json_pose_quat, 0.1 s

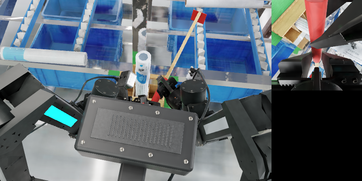R 377 -36 18, 66 50 -56, 20 60 78, 20. L 301 -12 27, 45 -74 -50, 16 62 -77, 43. Camera 6 -24 767, 41 8 -91, 19 -98 0
{"right": {"position": [0.377, -0.036, 0.018], "rotation": [0.283, 0.245, 0.847, 0.377], "gripper": 0.020}, "left": {"position": [0.301, -0.012, 0.027], "rotation": [0.244, -0.033, 0.865, -0.437], "gripper": 0.043}}

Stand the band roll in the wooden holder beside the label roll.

{"right": {"rotation": [0.284, 0.245, 0.847, 0.376], "gripper": 0.000}, "left": {"position": [0.285, 0.016, 0.044], "rotation": [0.245, -0.027, 0.866, -0.435], "gripper": 0.044}}
